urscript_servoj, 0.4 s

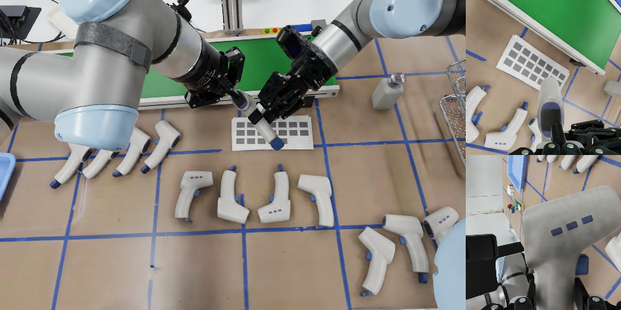R joints 90 -68 82 -60 -43 -48, 485 -47 286, -48 74 -47, 16 -45 -88, 40. L joints -105 -94 -96 -61 70 -48, 516 1 341, 20 -41 -89, 45 -77 46, 1. Camera 178 -13 815, 40 4 -91, -3 -100 -5
servoj([1.5671, -1.1918, 1.4366, -1.0425, -0.7493, -0.8344]) # right
rq_move(138) # right
servoj([-1.8325, -1.6453, -1.6704, -1.0730, 1.2203, -0.8391]) # left
rq_move(253) # left

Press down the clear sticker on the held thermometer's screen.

servoj([1.5688, -1.1896, 1.4319, -1.0396, -0.7483, -0.8330]) # right
rq_move(254) # right
servoj([-1.8331, -1.6484, -1.6738, -1.0673, 1.2182, -0.8420]) # left
rq_move(255) # left
